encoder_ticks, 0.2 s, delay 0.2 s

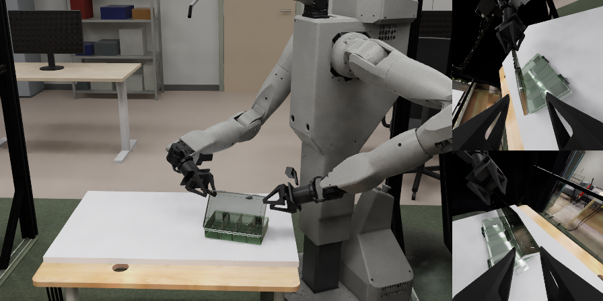R joints -31 -10 41 71 -1 8 76, 551 152 133, -29 87 -39, 89 39 22, 42. L joints -37 79 -18 -123 5 -2 -19, 381 270 121, 78 -50 -37, -60 -44 -67, 64. Camera 1061 1694 881, -33 -88 -34, -94 35 0
1691,1930,2510,2854,2039,2139,2918,42,1630,2946,1846,648,2107,2023,1828,64

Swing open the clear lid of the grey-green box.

1680,1918,2498,2835,2029,2159,2941,43,1601,2941,1914,650,2325,1942,1824,40
